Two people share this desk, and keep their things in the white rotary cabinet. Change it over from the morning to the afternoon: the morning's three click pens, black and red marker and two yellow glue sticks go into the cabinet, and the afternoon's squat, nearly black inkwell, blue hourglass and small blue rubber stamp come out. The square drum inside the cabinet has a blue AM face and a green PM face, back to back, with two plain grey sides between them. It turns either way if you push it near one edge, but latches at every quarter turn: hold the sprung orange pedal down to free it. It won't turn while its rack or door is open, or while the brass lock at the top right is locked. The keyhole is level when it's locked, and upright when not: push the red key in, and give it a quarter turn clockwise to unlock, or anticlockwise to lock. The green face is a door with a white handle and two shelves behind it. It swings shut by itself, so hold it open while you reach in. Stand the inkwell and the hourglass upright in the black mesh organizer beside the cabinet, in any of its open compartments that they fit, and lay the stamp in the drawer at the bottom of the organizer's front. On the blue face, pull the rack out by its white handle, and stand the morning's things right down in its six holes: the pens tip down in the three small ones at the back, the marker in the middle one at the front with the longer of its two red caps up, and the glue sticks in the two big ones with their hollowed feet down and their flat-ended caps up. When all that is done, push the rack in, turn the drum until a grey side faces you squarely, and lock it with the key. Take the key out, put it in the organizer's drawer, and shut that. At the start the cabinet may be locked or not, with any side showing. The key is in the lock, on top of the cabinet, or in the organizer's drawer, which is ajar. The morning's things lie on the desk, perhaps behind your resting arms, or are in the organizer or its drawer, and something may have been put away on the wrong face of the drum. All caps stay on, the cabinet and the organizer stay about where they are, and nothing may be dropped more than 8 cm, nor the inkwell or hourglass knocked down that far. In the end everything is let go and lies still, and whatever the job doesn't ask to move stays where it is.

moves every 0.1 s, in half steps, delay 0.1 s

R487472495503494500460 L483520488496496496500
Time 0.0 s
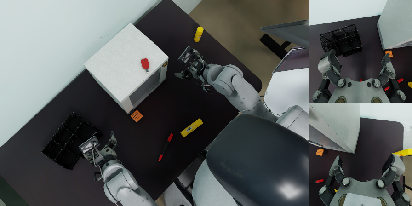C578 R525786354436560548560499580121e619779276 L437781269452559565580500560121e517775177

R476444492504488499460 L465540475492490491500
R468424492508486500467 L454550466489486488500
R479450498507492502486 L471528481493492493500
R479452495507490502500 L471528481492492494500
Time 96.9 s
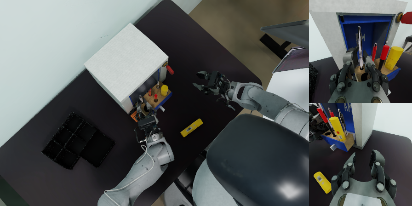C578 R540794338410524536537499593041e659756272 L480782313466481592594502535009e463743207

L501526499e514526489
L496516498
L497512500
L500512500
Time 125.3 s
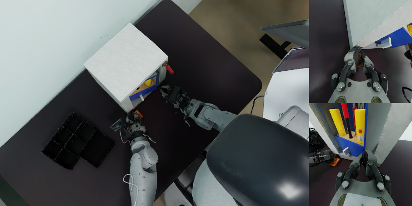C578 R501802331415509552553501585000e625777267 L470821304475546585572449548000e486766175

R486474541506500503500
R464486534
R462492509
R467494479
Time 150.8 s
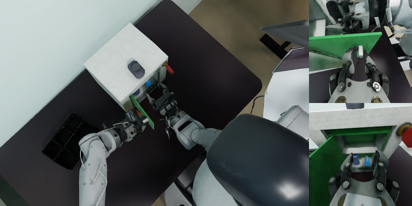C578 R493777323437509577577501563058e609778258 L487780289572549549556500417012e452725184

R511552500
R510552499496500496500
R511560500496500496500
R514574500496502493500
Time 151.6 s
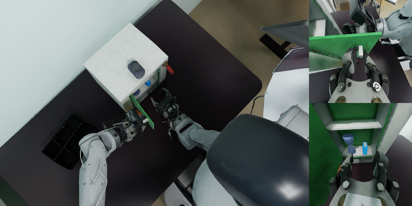C578 R497797323438515577578500562058e611777253 L487780289572549549556500417012e452725184

R506526500
R504524499500502497500
R503520500
R501516501
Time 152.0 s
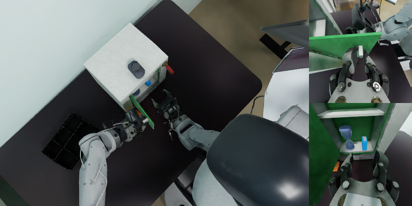C578 R498804323439517577579500562058e611777253 L487780289572549549556500417012e452725184

R503514503499500499500
R501514501
R501514501
R501512501
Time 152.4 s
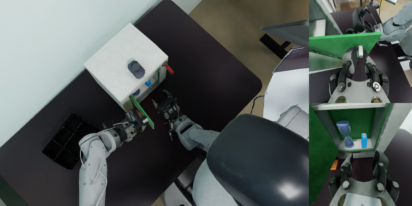C578 R499807323440518578579500562058e611777253 L487780289572549549556500417012e452725184

R500504503
hold
hold
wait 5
R481502524497500500474
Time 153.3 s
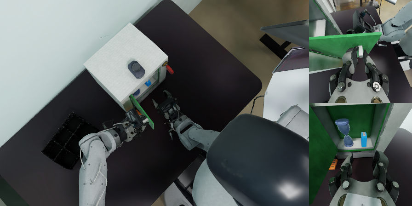C578 R499808323439518577579500562058e610777253 L487780289572549549556500417012e452725184

R465502547497500500474
R465496550500500500483
R468498542
R472500535
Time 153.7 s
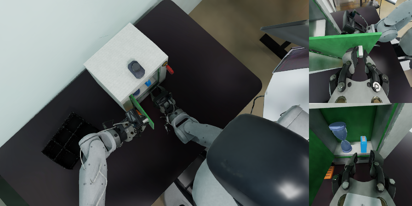C578 R493809331439519577578500562033e605778258 L487780289572549549556500417012e452725184

R479500528
R482500522
R482500519
R485500517
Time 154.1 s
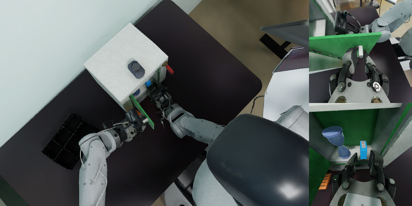C578 R490809335439519577578500562033e601779261 L487780289572549549556500417012e452725184

R490500512
R491502511
R490500510
R490500510
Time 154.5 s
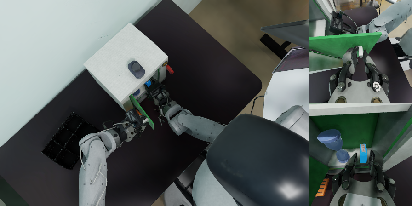C578 R487808339439519577578500562033e598779263 L487780289572549549556500417012e452725184

R490502510
R493502510
R496500504e498502513
hold
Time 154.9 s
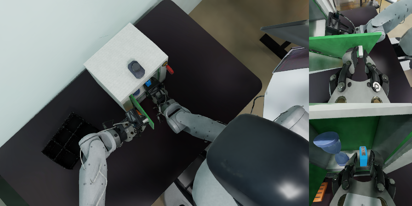C578 R485808341439519577579500562033e596779265 L487780289572549549556500417012e452725184

hold
hold
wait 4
R500502500500500500494
R500502500500500500494
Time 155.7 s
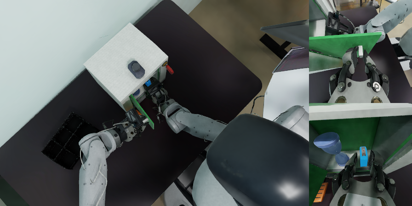C578 R485809341439519577578500562032e596779266 L487780289572549549556500417012e452725184

R500500500500500500487
R500498500500500500487
R500498500500500500487
R500498500500500500488
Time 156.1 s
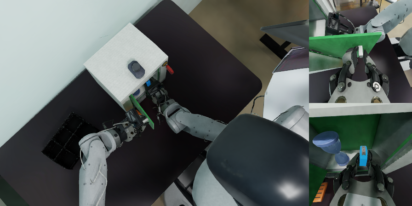C578 R485809341439520577578500562021e596779266 L487780289572549549556500417012e452725184

R500498500500500500494
R500498500500500500494
R500492500501500501494
R501484499501500501504
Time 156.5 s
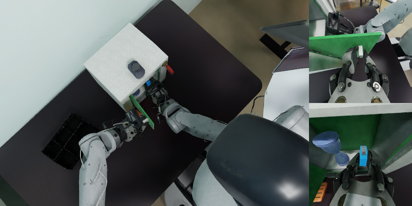C578 R485809341439520577578500562020e597779266 L487780289572549549556500417012e452725184

R520486475
R540494452
R535504456
R535504456
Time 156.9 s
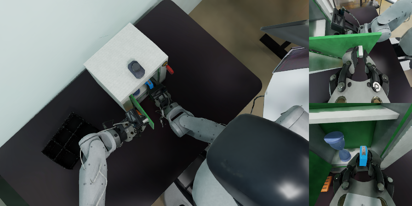C578 R489806335439519577579500562020e602779262 L487780289572549549556500417012e452725184

R541500450
R534504454
R531508454500486500500
R534512446500472500500
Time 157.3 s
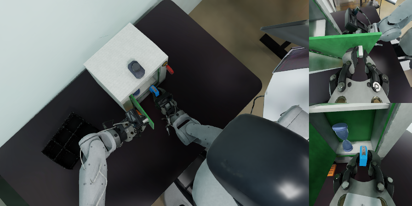C578 R496807327438519576577501563020e610778258 L487780289572549549556500417012e452725184

R541522442501464499500
R541524442501462499500
R541524445501462499500
R540522443501460499500
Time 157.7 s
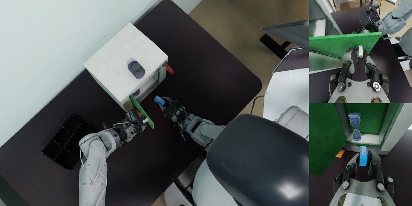C578 R502810315421519558559501581020e626776261 L487780289572549549556500417012e452725184

R540522443501460499500
R540522446501462499500
R537522451501466499500
R532518458501470499500
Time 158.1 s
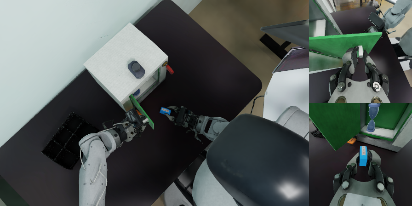C578 R509815304408519534534500594020e639772268 L487780289572549549556500417012e452725184

R525514465500476500500
R515506481501486501500
R513506482500488500500
R513508479500486500500
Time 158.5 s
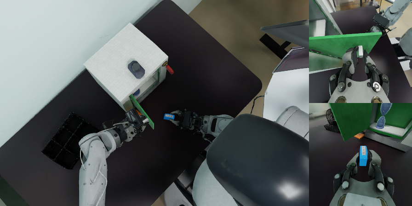C578 R513816298404519521521500598020e643769273 L487780289572549549556500417012e452725184

R512508481500488500500
R510508485500490500500
R509504486500492500500
R510504488500492500500
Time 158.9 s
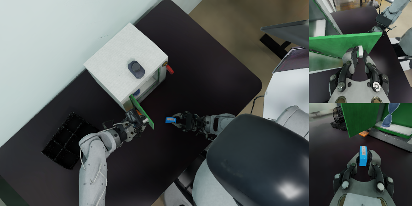C578 R515818295403519512512500599020e645768275 L487780289572549549556500417012e452725184

R509504486500490500500
R509506486500492500500
R504504493
hold
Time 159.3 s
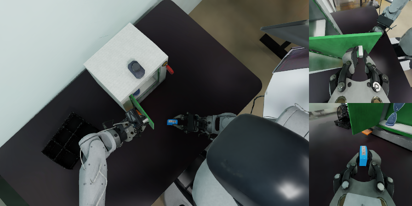C578 R516819292402519507507500600020e646767277 L487780289572549549556500417012e452725184

hold
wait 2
R500506497
R500514497
R499512499
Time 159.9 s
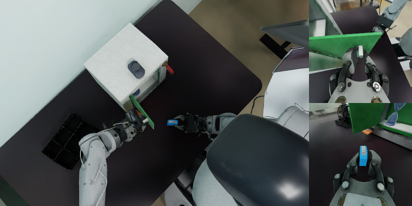C578 R517820292402519507507499600020e646767277 L487780289572549549556500417012e452725184

R497510500
R499510499
R499512499
R499512499
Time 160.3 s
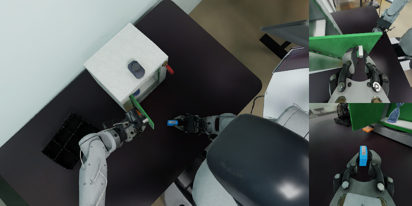C578 R517823292402519507507499600020e645768277 L487780289572549549556500417012e452725184

R497512500
R499506499
hold
hold
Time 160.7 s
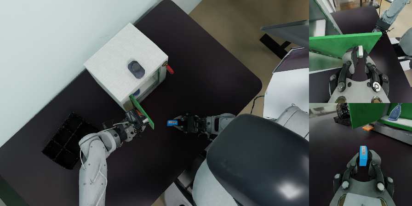C578 R517824292402519507507499600020e644769277 L487780289572549549556500417012e452725184

hold
R499502499497500500515
R499500499497500500515
R500500500499500499511
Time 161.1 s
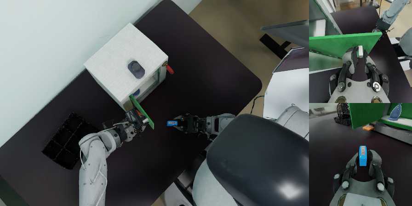C578 R517824292402519506507500600028e644769277 L487780289572549549556500417012e452725184

hold
hold
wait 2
R527498499
R555494497
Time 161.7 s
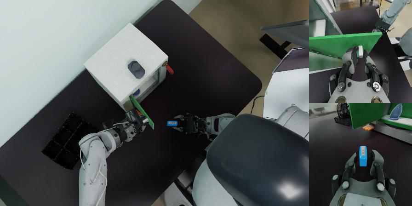C578 R516824292402519506507501600034e644769277 L487780289572549549556500417012e452725184

R557490502500502500500
R542486510501504501500
R502474526503506503500
R471470539503510503500
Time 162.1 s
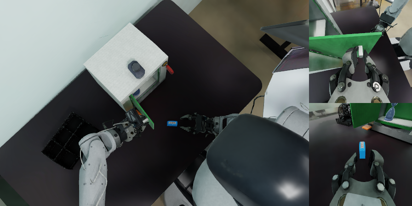C578 R525821292402518508508501600034e651764277 L487780289572549549556500417012e452725184

R455464543503510506500
R448460541503510509500
R448460544501512507500
R451460541501512507500
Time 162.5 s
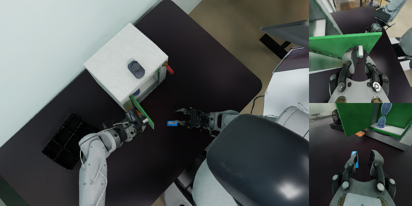C578 R517816300402516514515500599034e647767277 L487780289572549549556500417012e452725184

R449458542501510507500
R448460544503510506500
R451458544504510507500
R451458541503510509500
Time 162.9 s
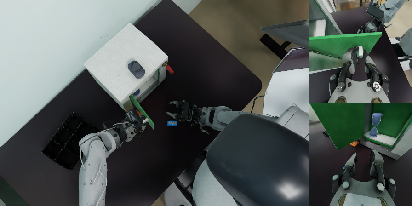C578 R508809308403512521521499598034e641771277 L487780289572549549556500417012e452725184

R449460542501512507500
R454466541503510506500
R470476526501506504500
R477482522500506503500
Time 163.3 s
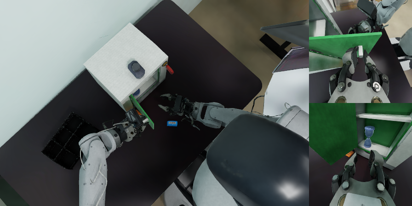C578 R499802315404508527527499596034e633774277 L487780289572549549556500417012e452725184

R477484519500506503500
R475482521501506504500
R484488515
R487492512
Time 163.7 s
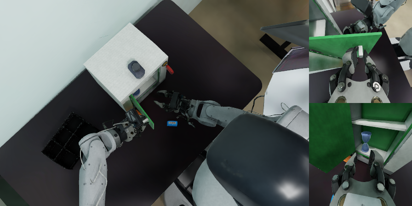C578 R496799318405506530530500595034e630776278 L487780289572549549556500417012e452725184

R488492511500504500500
R488490511
R487490510
R488490511500502503500
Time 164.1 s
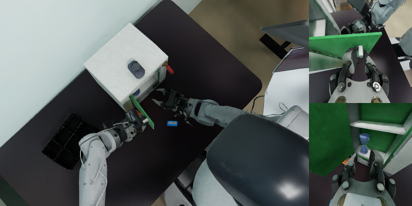C578 R494798320405507532532500595034e628776278 L487780289572549549556500417012e452725184

R488490511
R491494508501504501500
R494496506
hold
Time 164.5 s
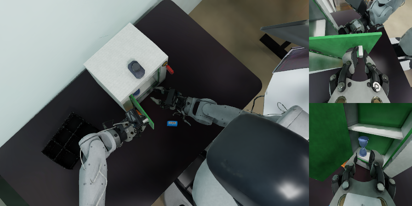C578 R492796322406505534534499594034e626777278 L487780289572549549556500417012e452725184

hold
hold
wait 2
R471502511500500500520
R443504518500500500520
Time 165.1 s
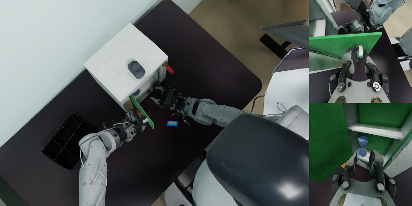C578 R491796322406505534534499594038e624777278 L487780289572549549556500417012e452725184

R443500518499500501512
R450498514
R456500514
R466498510
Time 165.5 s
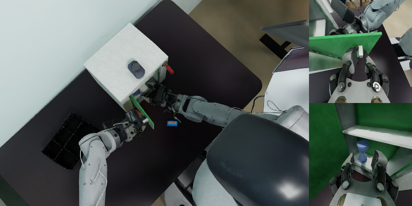C578 R480797326406505534534500594053e615779281 L487780289572549549556500417012e452725184

R471498508
R476500506
R476500506
R483500505
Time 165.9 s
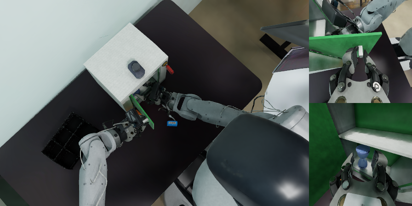C578 R475797328406505534534500594053e609779282 L487780289572549549556500417012e452725184

R486500502
R486500502
R484500504
R486500505
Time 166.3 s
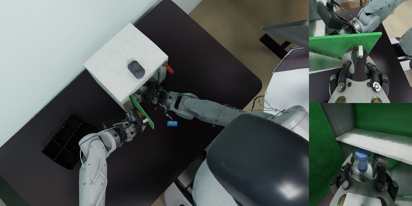C578 R472797329406505534534500594053e606779283 L487780289572549549556500417012e452725184

R489500503
R494500500
hold
hold
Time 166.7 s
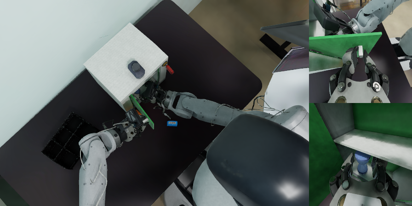C578 R470797330406505534534500594053e604779283 L487780289572549549556500417012e452725184

hold
R500500500500498500494 L499500501500498500504
R500500500500498500494
R501500501500500500488
R503500503500502500488
R503500503500502500488
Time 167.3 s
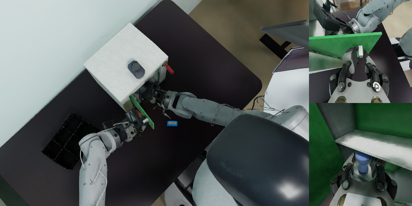C578 R470797329406505533533500594045e604779284 L487780289572549549556500417012e452725184

R501500501499500499488
R501502501499500499494
R501500501500500500494
R503498500500500500494
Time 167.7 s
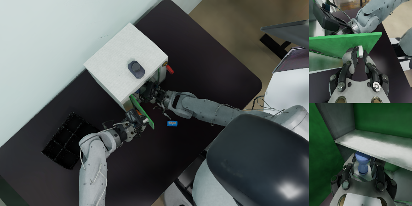C578 R470797329406506534534500594043e604779283 L488780289572549549556500417012e452725184

R503494500500500500504
R526492492
R550496486 Le493476507
R568504482 Le490470510
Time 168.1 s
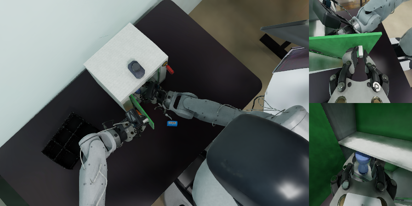C578 R472795328406505533533500594043e607779283 L488780289572549549556500417012e451725184

R574506479 L496500498
R548504487 L496500501
R548506490 L497500500
R564504489 Le494478508
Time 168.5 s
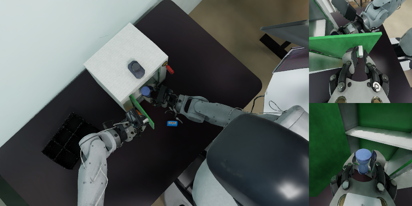C578 R484795324406505533533500594043e618778280 L488780289572549549556500417012e450721185

R553510492 Le494474511
R551518499 L496500501
R561522503
R566530503
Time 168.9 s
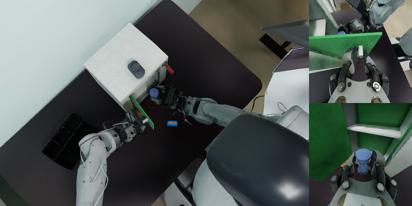C578 R494797323406505534534501594043e627776278 L487780289572550549557500418011e450718186

R568530502 L508500509500488500500e496480496
R571528502501502499500 L518500516500476500500e496478484
R566530500 L517500515500476503500
R555526500 L519500518500470503500
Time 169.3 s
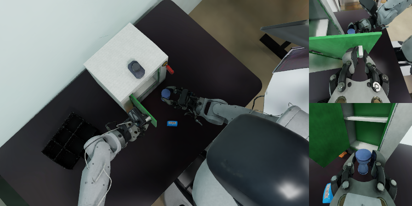C578 R507802323406505534534500594043e637773277 L490780291567549556565500424012e449716184

R547520503 L523500525499462501500
R547520503 L526500528500462500500
R548522501 L523500528500462500500
R531516501 L522500529499462499500
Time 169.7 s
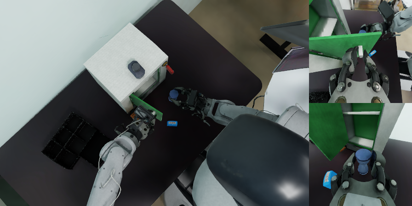C578 R516806323406505534534500594043e642770276 L495780297549550571582501443012e450717181

R514508500 L520500530499462499500
R504500502 L520500533500462500500
L519500534500462500500e511542526
L517500536500462497500e513548534
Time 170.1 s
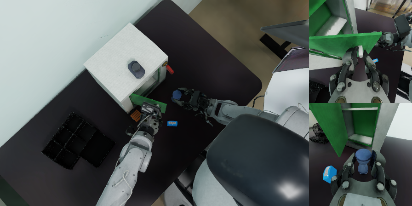C578 R518808323406506534535500594043e644769276 L498780304526550582595501469012e450721185

L516500537500462497500
L513502537499464499500
L512502539499464499500
L509502541500464497500
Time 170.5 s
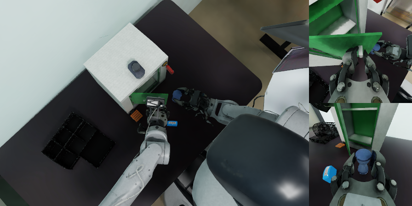C578 R519807323406506534535500594043e645768276 L500780312502550587600501497011e454730195

L507500540501464499500
L505502540501464499500e544552563
L503502541500464497500e587616531
L497502541500462497500
